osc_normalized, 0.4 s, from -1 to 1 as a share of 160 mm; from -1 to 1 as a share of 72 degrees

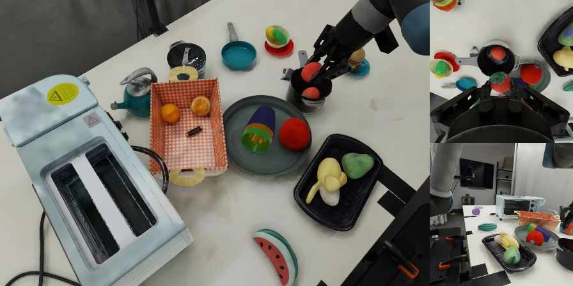R 616 -251 149, 24 30 -92, -80 59 -2, 40. Camera 410 249 677, 35 -30 -89, -65 -76 0

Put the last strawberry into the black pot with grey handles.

[-0.023, -0.115, -0.020, 0.009, 0.006, -0.029, 1.00]
